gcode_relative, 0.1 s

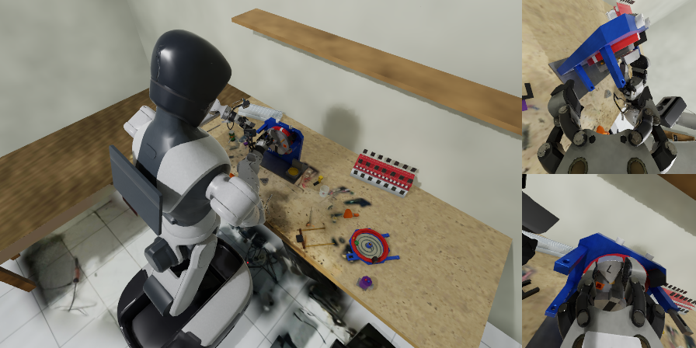R 548 84 233, 94 23 26, 9 -88 46, 44. L 524 186 223, 41 -82 -39, -38 -54 75, 103. Camera -269 -590 1164, 47 43 -77, 67 -74 0

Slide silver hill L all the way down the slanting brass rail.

T1 G91 G1 X0.1 Y-0.4 Z-1.0 A0.0 B0.0 C0.0 S0.0
T2 G91 G1 X0.0 Y0.0 Z0.0 A0.0 B0.0 C0.0 S102.2
